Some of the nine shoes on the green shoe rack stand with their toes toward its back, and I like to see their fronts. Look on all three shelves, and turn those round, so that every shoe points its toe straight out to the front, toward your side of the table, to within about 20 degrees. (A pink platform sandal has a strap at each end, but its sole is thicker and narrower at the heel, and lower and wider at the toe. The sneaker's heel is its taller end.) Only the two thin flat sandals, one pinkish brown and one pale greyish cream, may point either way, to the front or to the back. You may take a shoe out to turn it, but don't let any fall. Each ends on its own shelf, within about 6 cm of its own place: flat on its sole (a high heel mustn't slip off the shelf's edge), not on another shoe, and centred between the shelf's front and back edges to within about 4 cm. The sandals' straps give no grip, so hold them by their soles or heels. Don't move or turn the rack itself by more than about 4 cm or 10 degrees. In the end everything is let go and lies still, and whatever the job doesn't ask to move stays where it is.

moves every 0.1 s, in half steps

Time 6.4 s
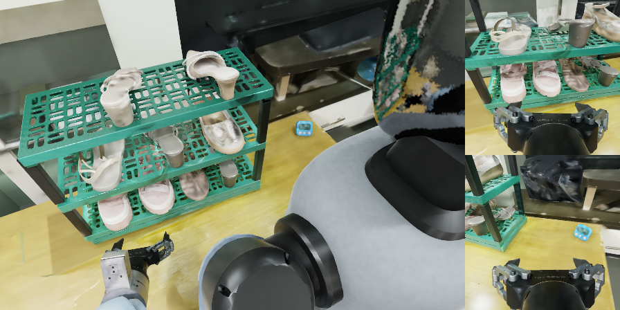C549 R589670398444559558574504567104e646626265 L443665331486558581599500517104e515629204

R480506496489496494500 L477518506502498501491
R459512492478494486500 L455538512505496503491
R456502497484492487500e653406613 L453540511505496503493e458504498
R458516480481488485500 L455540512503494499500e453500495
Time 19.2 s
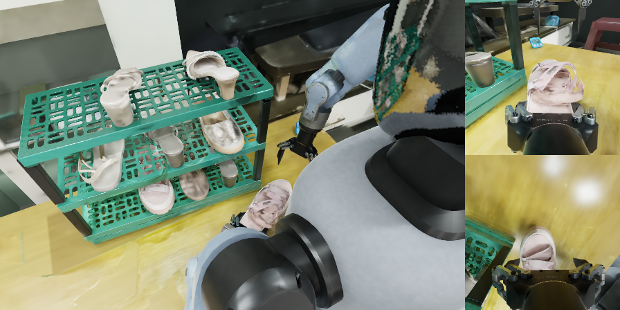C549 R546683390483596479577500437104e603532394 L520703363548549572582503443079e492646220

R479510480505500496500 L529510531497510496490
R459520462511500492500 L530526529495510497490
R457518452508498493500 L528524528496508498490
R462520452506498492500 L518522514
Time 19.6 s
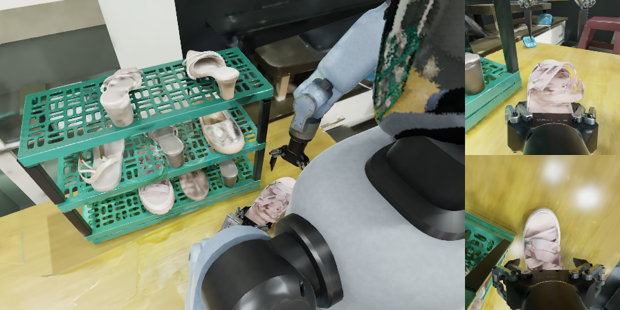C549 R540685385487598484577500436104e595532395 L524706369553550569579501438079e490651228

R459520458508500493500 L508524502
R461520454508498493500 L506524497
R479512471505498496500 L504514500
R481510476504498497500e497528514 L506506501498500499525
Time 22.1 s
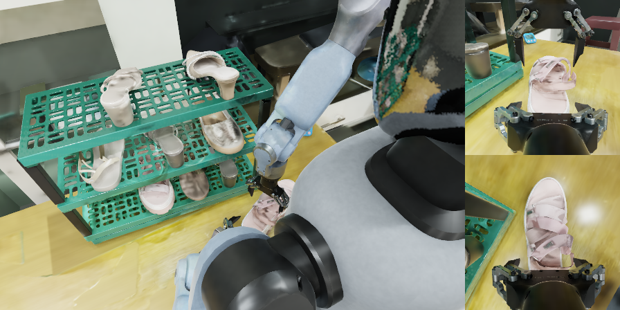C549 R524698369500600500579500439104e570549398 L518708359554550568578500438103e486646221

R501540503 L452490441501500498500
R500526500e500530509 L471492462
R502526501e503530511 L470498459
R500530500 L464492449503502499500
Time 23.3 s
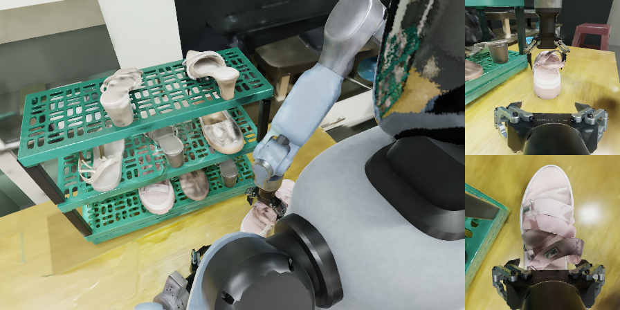C549 R524712369500600500579500439104e568564401 L495702331556545569577501436103e478625204

R502510501 L468502458
R501504503500500500460 L487502482
R501500503500500500460 L500500496
R502500501500500500460
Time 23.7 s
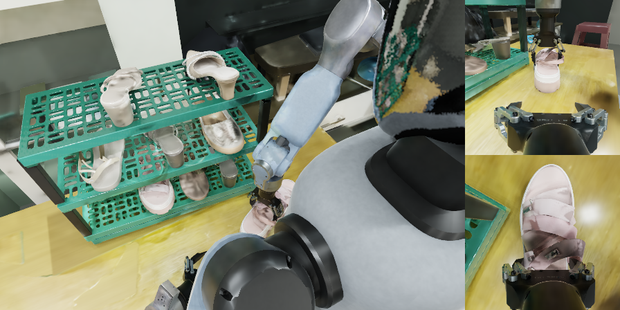C549 R524713369500600500579500439081e568565401 L492703328556546569577500437103e478622203

R503502499500500500460
R503502499500500500460
R503502499500500500460
R505474491
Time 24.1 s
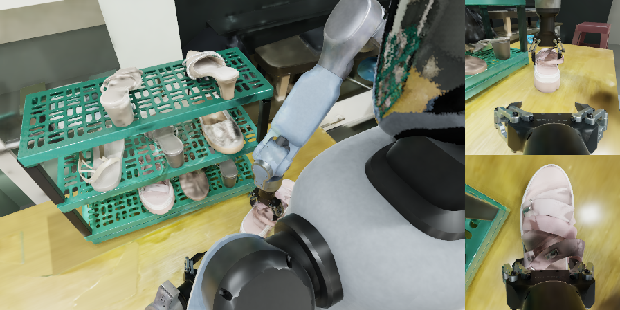C549 R525713369500600500579500438081e568564401 L492703327556546569577500437103e478622203

R508444484
R505452487
R501480494500514500490
R505498496500532500490
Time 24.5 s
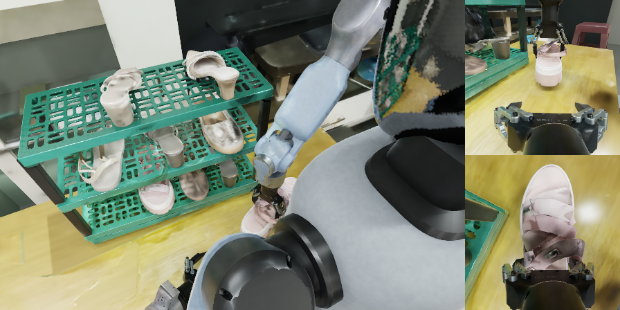C549 R525706368500600501573500432081e572561402 L492703327556546569577500437103e478622203

R500500496499568502490
R501498494497598501490e549548519
R499500493497606501490e531534510
R494498503502612501490
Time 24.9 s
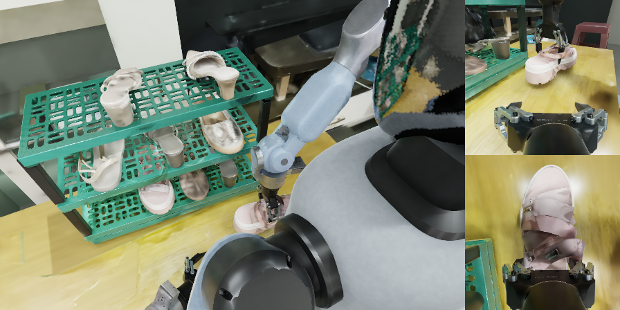C549 R525706367500600500518500402081e580570405 L492703327556546569577500437103e478622203

R500500504503620499490
R503500504501620498490
R504498502501618498490e528530506
R498498504502610501490
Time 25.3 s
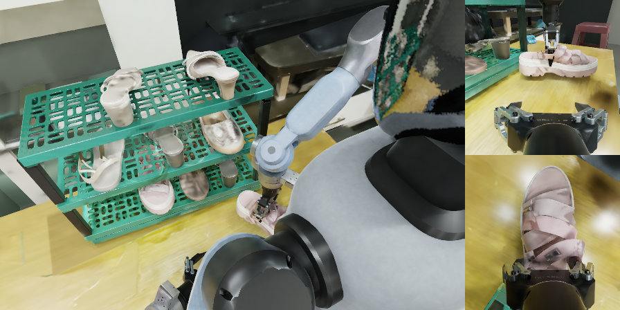C549 R526706367501600500436501423081e587577406 L492703327556546569577500437103e478622203

R497498501501606503490
R499500497499606502490
R500498496497606501490
R497498496499606502490
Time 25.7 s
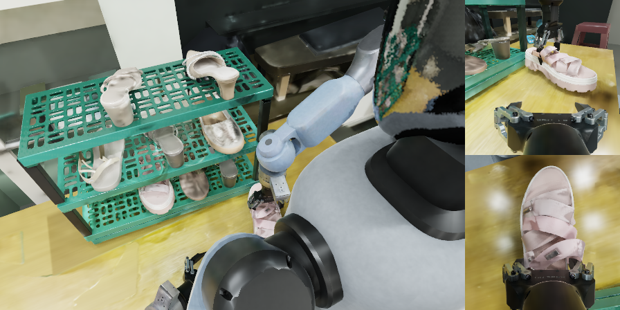C549 R526706368501600500400501492081e593584406 L492703327556546569577500437103e478622203

R498498499500608500490e527538496
R499500497500608500490e387352492
R496498503502560501490
R506518535513552498490e375356483
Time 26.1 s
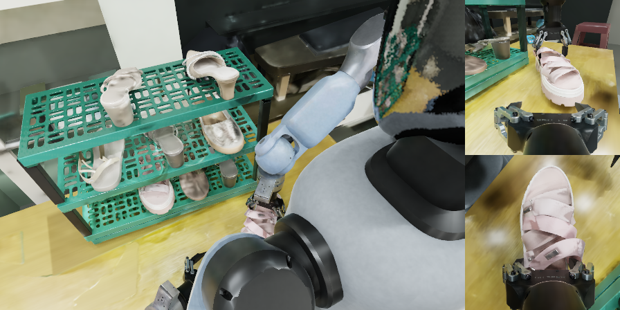C549 R524707361499600494410502543081e586579406 L492703327556546569577500437103e478622203

R514538550514554496490e404416481
R512540541511538497490e442468485
R505526525507518499490
R499510506502508501523
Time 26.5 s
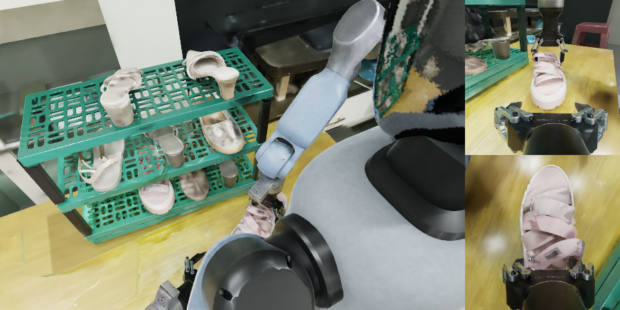C549 R526713366500600499422501563082e575570404 L492703327556546569577500437103e478622203

R501504503500502500523e492496498
R500500504500500500520e490492497
R499500506503500499508
R500500504
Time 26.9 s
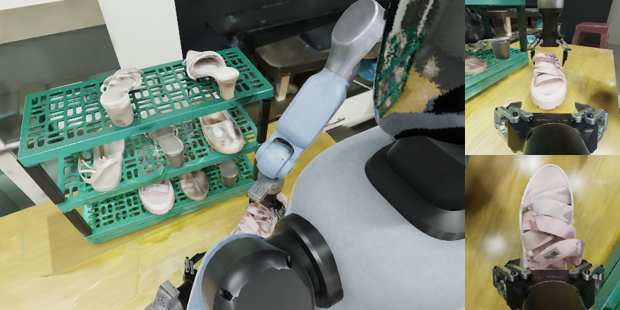C549 R526713366500600499422501563103e575570404 L492703327556546569577500437103e478622203

hold
hold
hold
R503470506493500505500
R508440511486500513500
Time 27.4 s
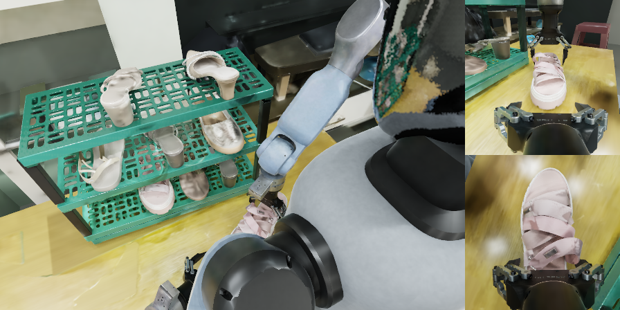C549 R526709367497600496422500563103e578566404 L492703327556546569577500437103e478622203

R511428517485500515500
R527442521486500509500e554422492
R538452534490500506500e548424487
R545456547494500503500
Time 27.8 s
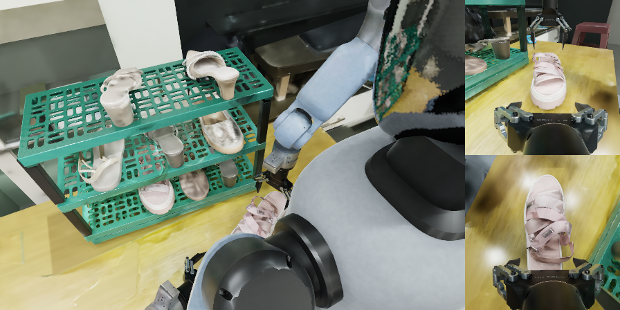C549 R531698373490599487422500563103e591552403 L492703327556546569577500437103e478622203

R532472529
R530474529495502504500
R539466532493500505500
R544462546495502504500
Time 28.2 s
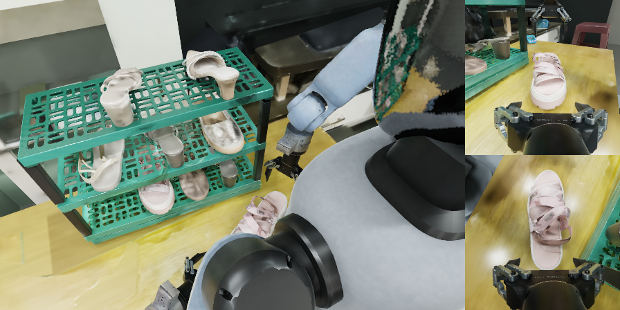C549 R537692379487598484422501563103e601547401 L492703327556546569577500437103e478622203

R527472530495500504500
R524480524
R522480523496502503500
R519480524
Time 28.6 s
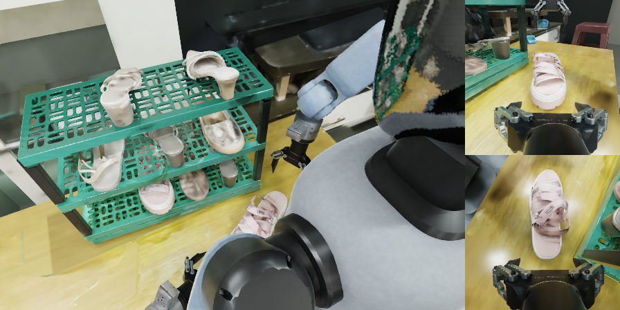C549 R543687385485597481422500563103e610542399 L492703327556546569577500437103e478622203

R516486520497500501500
R512488516
R510490515499502502500
R510492512e522502496
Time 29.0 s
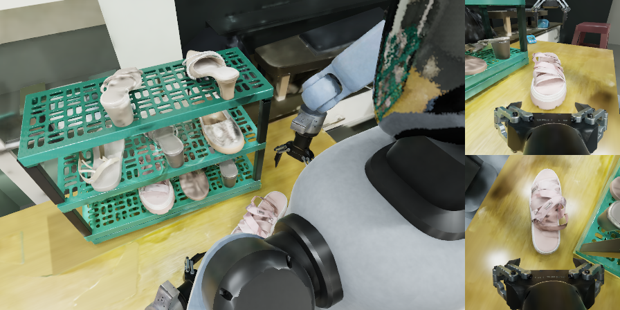C549 R545684388484596480423500563103e614541397 L492703327556546569577500437103e478622203

R510494507497500501500
R508494506
R506492510
R507494508
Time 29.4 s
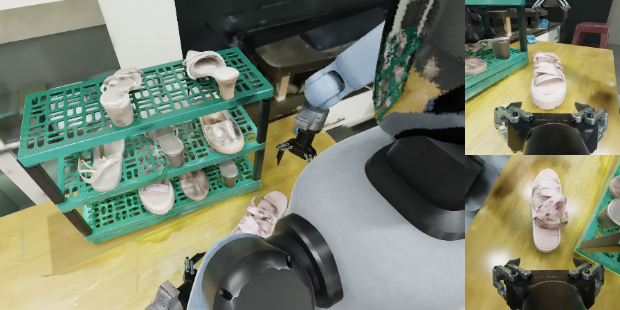C549 R546683389483596478422501563103e617541397 L492703327556546569577500437103e478622203

R504496505
R504498502
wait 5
L523500521501502498500
L544502541501504498500
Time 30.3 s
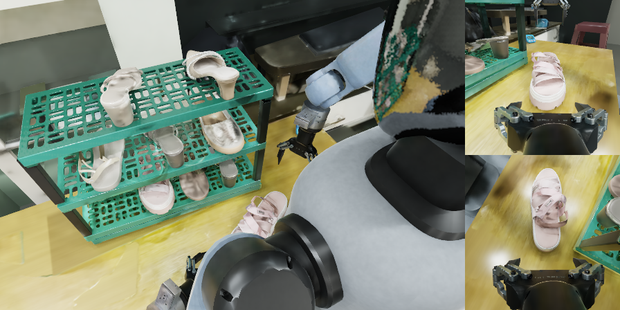C549 R547683389483596478422501563103e617541396 L494704329557546568577500436103e478624204

L549500549
L549500553
L549502558
L548498559
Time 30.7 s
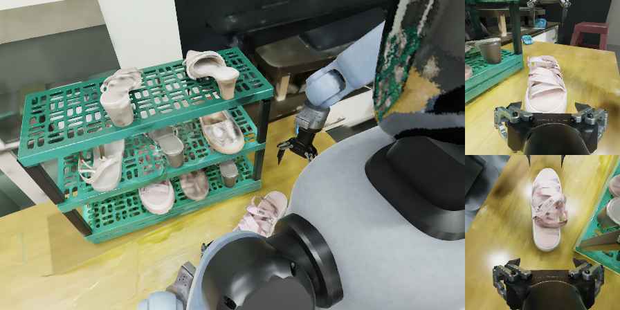C549 R547683389483596478422501563103e617541396 L503705339558546568576499435103e480631208

L548498559
L549500560
L549500558
L548502559
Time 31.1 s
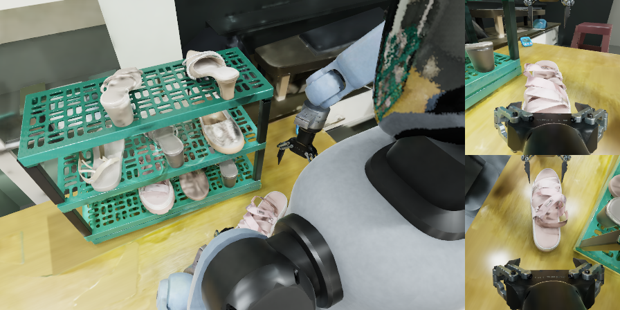C549 R547683389483596478422501563103e617541396 L513706350558546568576500435103e483639215

L548504559
L543504555
L534514543
L525524534
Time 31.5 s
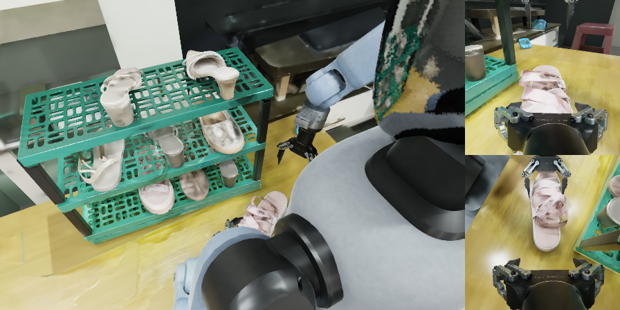C549 R547683389483596478422501563103e617541396 L520708359558545568576500435103e486646222

L516522520
L514516516
L511516517
L507508513500502500460
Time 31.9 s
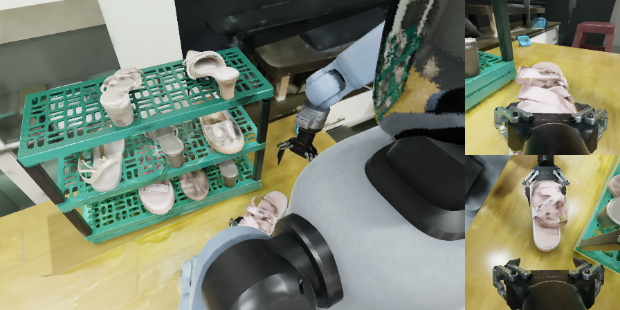C549 R547683389483596478422501563103e617541396 L523712361558545568576500435103e487649225

L502502505500502500460
L501500503500500500460
L501500503500500500460
L501500503500500500460
